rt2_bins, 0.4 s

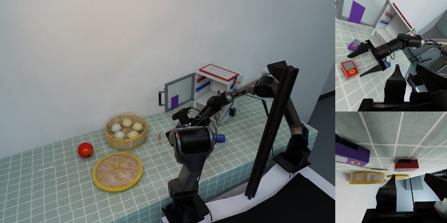R 321 101 54, -2 77 -64, -100 -4 -1, 77. L 225 75 200, 44 -85 -30, -53 -51 68, 49. Camera -441 580 841, 73 -37 -58, -45 -89 0

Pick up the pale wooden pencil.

0 107 113 147 115 93 170 80 153 155 121 160 100 162 131
